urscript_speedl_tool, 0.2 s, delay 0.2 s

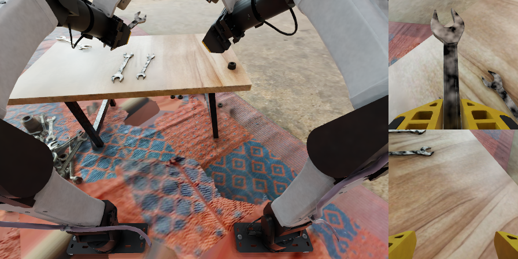R 50 162 479, -60 56 58, 47 -34 81, 66. L -201 179 518, 23 50 83, 85 31 -42, 13. Camera 554, 1 75 66, 100 -1 0

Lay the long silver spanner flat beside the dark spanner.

speedl(in_tool([0.041, 0.005, 0.044, 0.33, 0.39, -0.75]), a=5) # right
rq_move(75) # right
speedl(in_tool([0.085, 0.073, -0.001, -0.71, 0.38, 1.00]), a=5) # left
rq_move(255) # left
